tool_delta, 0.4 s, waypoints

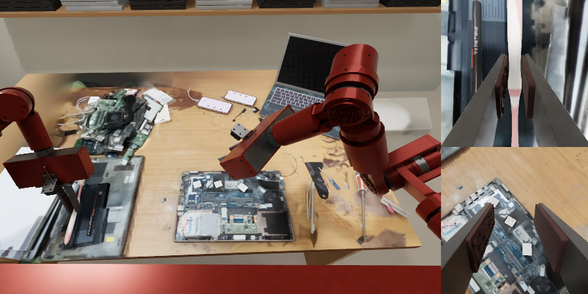R 20 416 308, -44 82 37, 64 0 77, 35. L -408 558 234, 7 91 -41, -98 0 -18, 11. Base. Head 0 52. Camera 605, 0 78 63, 100 0 0

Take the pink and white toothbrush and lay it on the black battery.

R500500500500500501501 L495500512500500500489 B500500500 E500500
